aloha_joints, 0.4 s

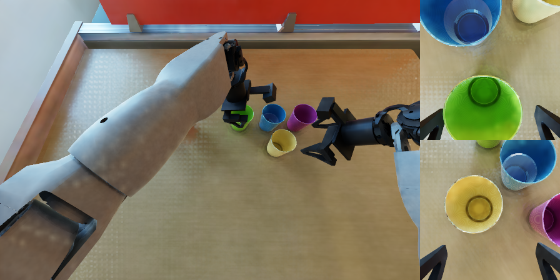R joints -9 -13 2 94 49 -35 84, 582 -201 124, 25 42 -87, 86 -51 0, 89. L joints 48 13 -55 -54 -23 17 75, 678 -18 90, -7 -33 -94, -98 17 1, 89. Torso joints -220. Base. Camera 386 68 549, 39 2 -92, 4 -100 -1
[0.835, 0.224, -0.962, -0.940, -0.394, 0.300, 1.310, 0.99, -0.157, -0.233, 0.039, 1.639, 0.855, -0.610, 1.467, 0.98, -0.220, 0.000, 0.000, 0.000]

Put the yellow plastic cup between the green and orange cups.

[0.832, 0.311, -0.939, -1.109, -0.387, 0.375, 1.367, 1.00, -0.157, -0.244, 0.077, 1.639, 0.827, -0.633, 1.441, 1.00, -0.220, 0.000, 0.000, 0.000]
